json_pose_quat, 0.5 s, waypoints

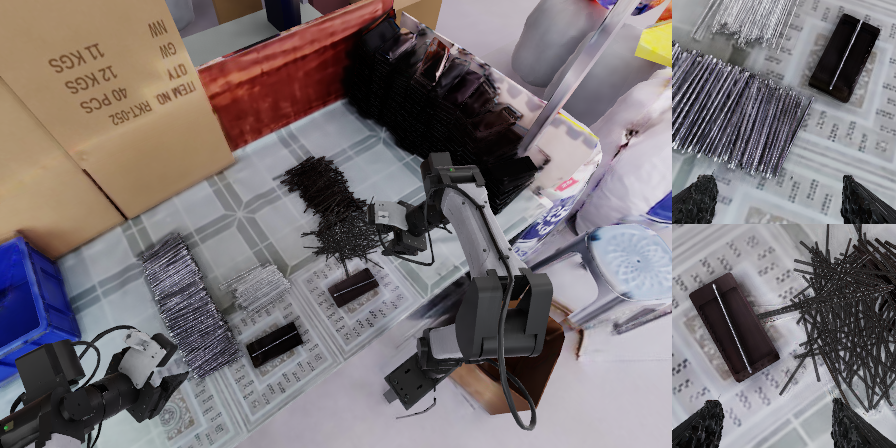R 252 -325 155, 31 43 -85, 81 -59 0, 55. L 273 168 168, 19 -58 -80, -95 -33 1, 62. Camera 9 -16 861, 42 -30 -86, -57 -82 0
{"right": {"position": [0.252, -0.325, 0.155], "rotation": [0.126, -0.857, -0.436, -0.243], "gripper": 0.055}, "left": {"position": [0.273, 0.168, 0.168], "rotation": [0.191, 0.773, -0.548, 0.257], "gripper": 0.062}}

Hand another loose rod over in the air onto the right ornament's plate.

{"done": true}
